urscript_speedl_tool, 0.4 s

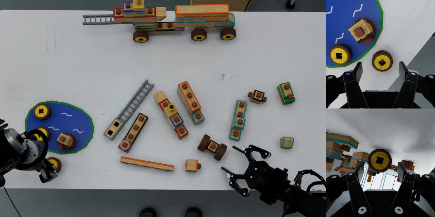R 195 963 107, -69 49 53, -47 26 -84, 66. L -322 922 99, 3 100 3, 54 1 -84, 66. Camera 1005, 0 97 26, 100 0 0

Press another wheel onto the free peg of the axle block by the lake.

speedl(in_tool([-0.028, -0.054, -0.098, -0.13, 0.29, 0.08]), a=5) # right
rq_move(64) # right
speedl(in_tool([-0.042, 0.007, 0.077, -0.01, -0.07, 0.19]), a=5) # left
rq_move(62) # left
